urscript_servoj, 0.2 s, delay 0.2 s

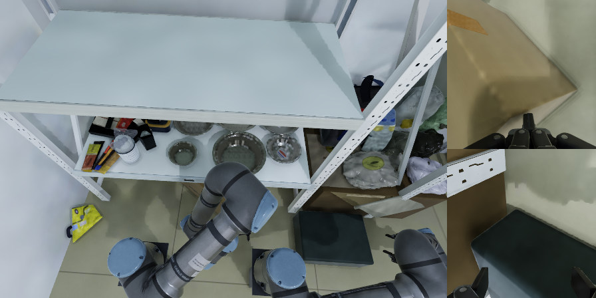R joints -166 -175 -48 -81 130 -11, 199 -901 -291, 52 57 -64, -78 1 -63, 87. L joints -138 -156 -139 51 113 41, 264 -86 -198, 56 -5 -82, -82 -13 -55, 1. Camera -88 -47 1029, 52 2 -85, 6 -100 2
servoj([-2.9021, -3.0508, -0.8362, -1.4187, 2.2661, -0.1996]) # right
rq_move(2) # right
servoj([-2.4047, -2.7271, -2.4176, 0.8984, 1.9651, 0.7122]) # left
rq_move(253) # left

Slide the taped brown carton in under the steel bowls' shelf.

rq_move(0) # right
servoj([-2.4096, -2.7671, -2.3738, 0.9716, 1.9379, 0.7590]) # left
rq_move(254) # left
